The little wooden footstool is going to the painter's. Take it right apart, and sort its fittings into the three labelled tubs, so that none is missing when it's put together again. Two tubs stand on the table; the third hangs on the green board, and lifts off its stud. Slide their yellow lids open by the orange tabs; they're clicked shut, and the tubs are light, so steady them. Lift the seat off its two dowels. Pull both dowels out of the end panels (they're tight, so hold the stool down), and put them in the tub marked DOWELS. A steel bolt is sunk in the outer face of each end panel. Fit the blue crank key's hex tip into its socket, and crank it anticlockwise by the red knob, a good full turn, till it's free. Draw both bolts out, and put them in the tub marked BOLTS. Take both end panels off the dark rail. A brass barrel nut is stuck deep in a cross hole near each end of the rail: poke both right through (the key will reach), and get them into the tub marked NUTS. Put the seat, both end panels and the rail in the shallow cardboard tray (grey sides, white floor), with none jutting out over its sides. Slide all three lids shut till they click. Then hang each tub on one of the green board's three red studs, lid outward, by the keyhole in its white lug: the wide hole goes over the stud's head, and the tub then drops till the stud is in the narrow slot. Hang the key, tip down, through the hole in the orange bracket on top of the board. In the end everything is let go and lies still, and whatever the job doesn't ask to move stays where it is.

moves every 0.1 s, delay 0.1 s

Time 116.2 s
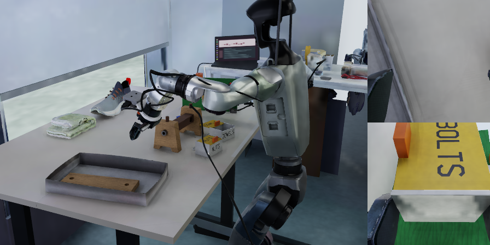C519 R536617661424525561488404524056e611590630 L466612541466581547561481577065e521571499

R502500481486497498490 L526491539506514500495
R501500482486496498490 L527491538505514500491
R502501483486496498490 L528491537505515500492
R502501484485495498490 L528491537505515501500
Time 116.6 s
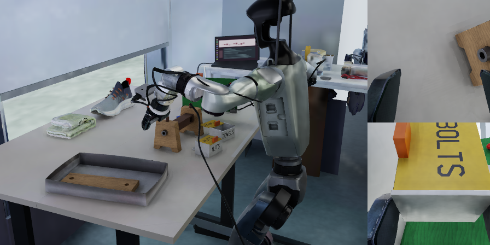C519 R538618655424537553484409539056e614587629 L474610554473578557572477565053e520572500

R501501485485494499490 L529492536505515501492
R500501486486493499490 L531492535505515501492
R500501486486493499490 L531492534505514502495e493513510
R501501487486493499490 L532493534505514502491e492515511
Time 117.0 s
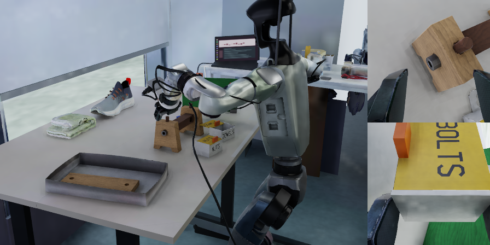C519 R539618650422547541478418552056e617583629 L484607566482574565583475551044e519574502

R502502488486494499490 L532492533505515502492
R502502489486493499490 L531493530504515503500
R502502490487493500490 L532495531504515503492
R503503490487493500490 L534498530503514503493
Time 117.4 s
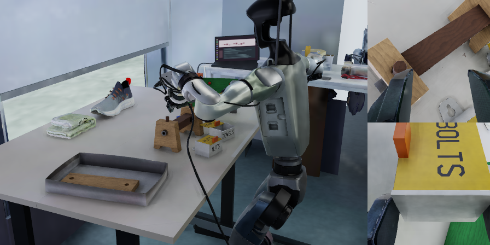C519 R540619646420554527471427562056e619581628 L494604578491569571591476535035e516579507

R503503490486493499490 L534497531504514503500
R503504491486493499490 L535499530504515503493
R504504492486493499490 L535500530503515503493
R504504492486492499490 L534501529503514504500
